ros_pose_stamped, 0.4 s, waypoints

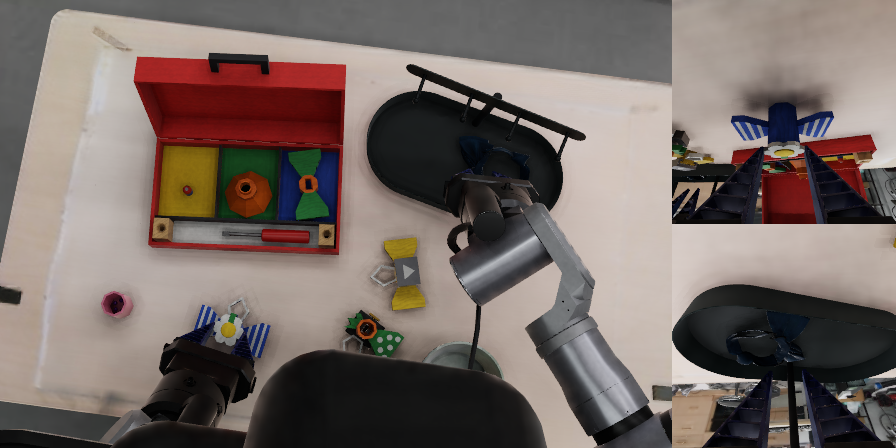R 447 -156 67, 46 1 -89, -3 100 0, 33. L 179 168 56, 52 -8 -85, 16 99 1, 43. Camera 137 10 1222, 18 2 -98, 14 -99 0
right_pose: {position: {x: 0.4467, y: -0.1562, z: 0.0671}, orientation: {x: -0.014, y: 0.972, z: 0.002, w: 0.236}}
right_gripper: {position: 0.0332}
left_pose: {position: {x: 0.1786, y: 0.1679, z: 0.0560}, orientation: {x: 0.078, y: 0.958, z: -0.019, w: 0.275}}
left_gripper: {position: 0.0434}

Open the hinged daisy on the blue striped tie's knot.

right_pose: {position: {x: 0.4468, y: -0.1560, z: 0.0673}, orientation: {x: -0.014, y: 0.972, z: 0.002, w: 0.236}}
right_gripper: {position: 0.0343}
left_pose: {position: {x: 0.1805, y: 0.1677, z: 0.0597}, orientation: {x: 0.078, y: 0.976, z: -0.016, w: 0.204}}
left_gripper: {position: 0.0375}
